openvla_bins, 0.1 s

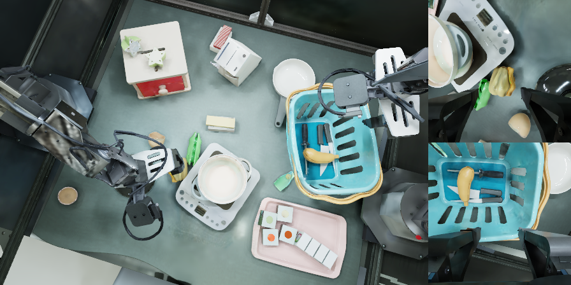R 309 -71 559, -2 15 99, -8 -99 14, 46. L -106 63 648, 40 17 90, -89 31 33, 62. Camera 719, 1 -23 -97

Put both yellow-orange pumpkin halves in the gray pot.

128 128 128 128 128 128 187 129 129 132 128 129 130 255
